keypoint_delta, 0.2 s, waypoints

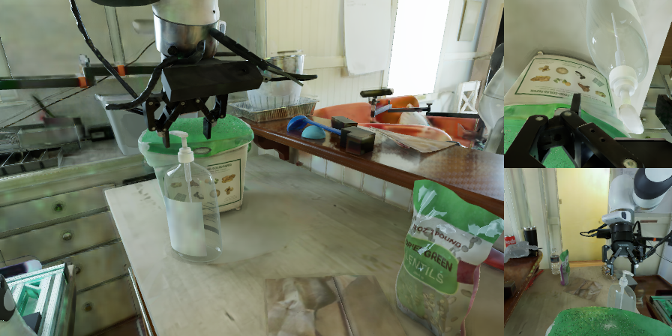R -126 136 532, -18 91 39, -86 5 -50, 75. Camera 386, -1 35 94, 100 3 0

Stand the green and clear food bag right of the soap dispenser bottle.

R538447472503513468516507487
